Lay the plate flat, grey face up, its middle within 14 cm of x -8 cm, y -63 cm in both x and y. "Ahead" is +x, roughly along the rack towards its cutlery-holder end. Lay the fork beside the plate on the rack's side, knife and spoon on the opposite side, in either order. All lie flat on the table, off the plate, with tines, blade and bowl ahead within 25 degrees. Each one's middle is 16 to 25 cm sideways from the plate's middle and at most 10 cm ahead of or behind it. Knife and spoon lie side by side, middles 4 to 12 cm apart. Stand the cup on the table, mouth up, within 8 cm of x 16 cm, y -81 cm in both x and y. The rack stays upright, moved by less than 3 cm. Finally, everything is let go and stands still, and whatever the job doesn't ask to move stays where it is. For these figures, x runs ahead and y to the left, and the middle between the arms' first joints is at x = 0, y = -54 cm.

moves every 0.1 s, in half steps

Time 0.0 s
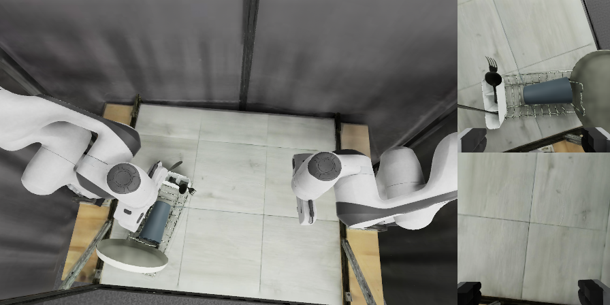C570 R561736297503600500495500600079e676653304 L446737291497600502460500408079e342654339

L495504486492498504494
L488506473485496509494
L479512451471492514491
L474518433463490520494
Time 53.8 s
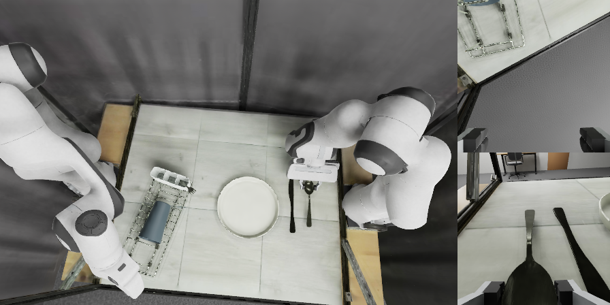C570 R591807318496565425400502508040e600660318 L427743231498587450585475453076e372649344

R485524511498500506490
R485518511498500506490
R483516511498500506490
R483514509498500508514
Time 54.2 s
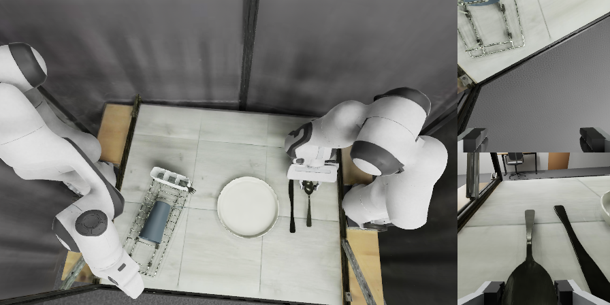C570 R591808318496566425400503507040e598661318 L427743231498587450585475453076e372649344

R483514509496500508513
R489514509498500506513
R494512508498500502506
R498508504
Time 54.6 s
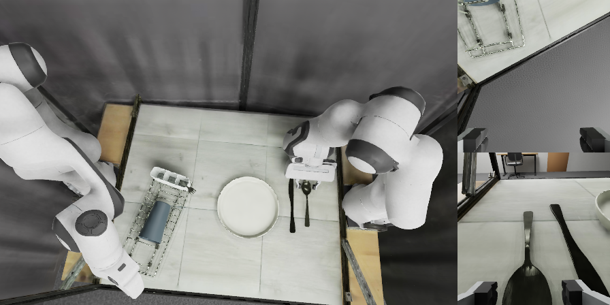C570 R589809319494565424400500508052e597663320 L427743231498587450585475453076e372649344

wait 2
R498496498
R500496498
R500496500
R500496498
R500496498
R500496498
R500496498
R500496498
R500496498
R500496500
R500496498
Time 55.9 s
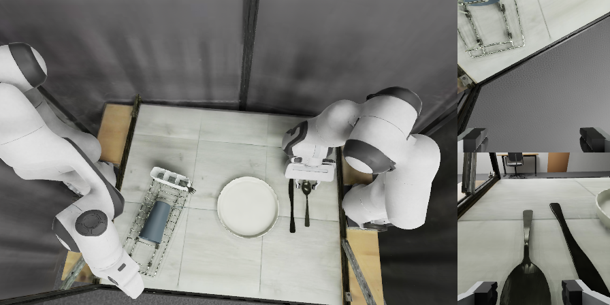C570 R589810320494564424400500507052e596664320 L427743231498587450585475453076e372649344

R500496498
hold
hold
hold
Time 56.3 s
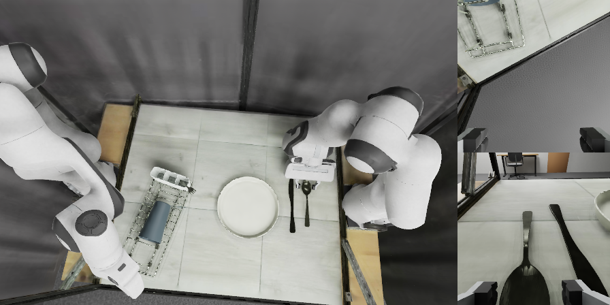C570 R589809319494564424400499507052e596663320 L427743231498587450585475453076e372649344

hold
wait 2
R501476516
R502450528
R480424533504512494500
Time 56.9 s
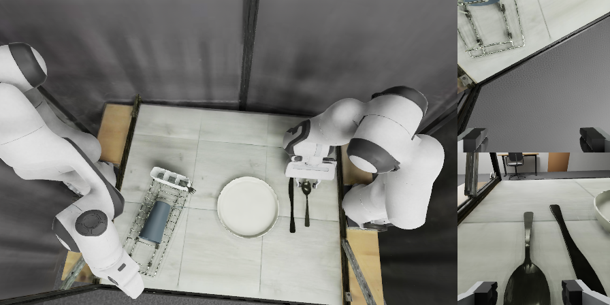C570 R589807321495565424400501508052e599661320 L427743231498587450585475453076e372649344

R456404531506526492500
R430408510507536488500
R419422493507542484500
R441450488507530486500
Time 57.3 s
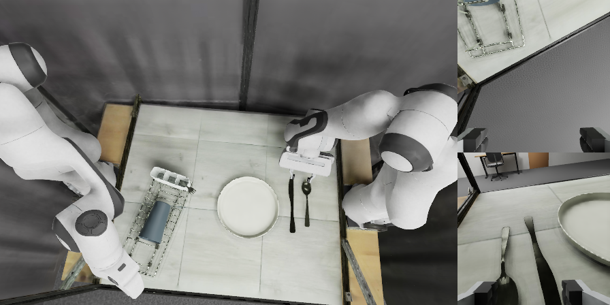C570 R579795324487567427403507525052e613653317 L427743231498587450585475453076e372649344

R441464486509532483500
R435472486509538481500
R447480491509530485500
R439476490509532483500
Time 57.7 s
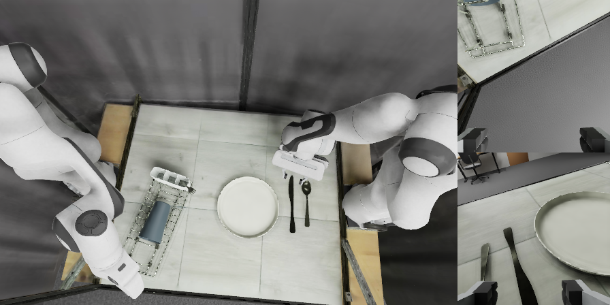C570 R570790322481571432410514541052e620650314 L427743231498587450585475453076e372649344

R431474488511538481500
R443478491509530485500
R433474490509532485500
R425472492509538483500
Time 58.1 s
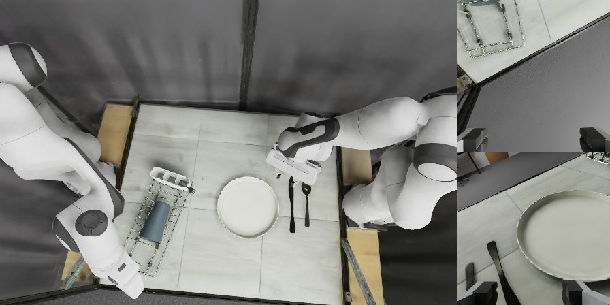C570 R561787320476575439419520556052e624649312 L427743231498587450585475453076e372649344

R436478498509532487500
R428474494509534485500
R422472495509538483500
R434480498509530485500
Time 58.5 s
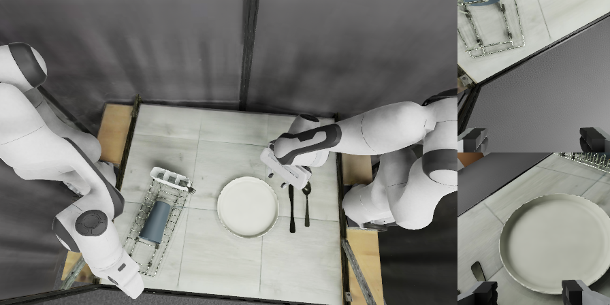C570 R552783319472580446432524570052e626648310 L427743231498587450585475453076e372649344

R426476494509532485500
R420474495509536481500
R434480498509530485500
R426478494509532483500
